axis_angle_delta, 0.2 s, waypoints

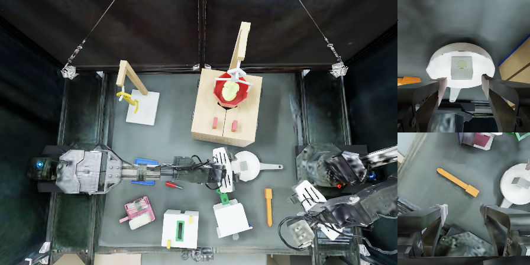R -114 -280 211, -14 22 -97, 85 53 -1, 42. L 8 -130 72, 11 -52 -85, 98 17 2, 43. Camera -1 1 881, 17 2 -98, 0 -100 -2

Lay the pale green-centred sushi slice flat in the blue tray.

right position: 0.0 0.0 0.0; rotation: -0.76 -0.55 -0.35 0.2; gripper: 4.2
left position: 0.1 -0.1 -1.0; rotation: 0.98 0.18 -0.02 1.6; gripper: 4.2
